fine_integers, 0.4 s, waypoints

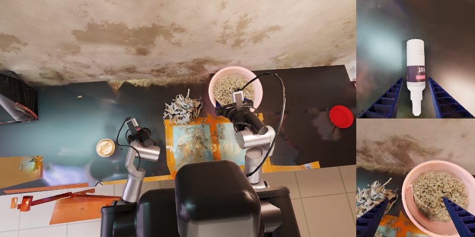R 437 -227 215, 80 11 -59, 14 -99 1, 103. L 365 237 23, 52 23 -82, 39 -92 -1, 50. Camera 141 39 1121, 24 -3 -97, -10 -99 0
43709,-22734,21454,-27469,-2028,-13856,10340,36466,23743,2298,-28242,-5686,-8836,5001

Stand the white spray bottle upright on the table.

43709,-22734,21454,-27469,-2028,-13856,10340,36573,23801,1711,-28282,-5685,-8850,0
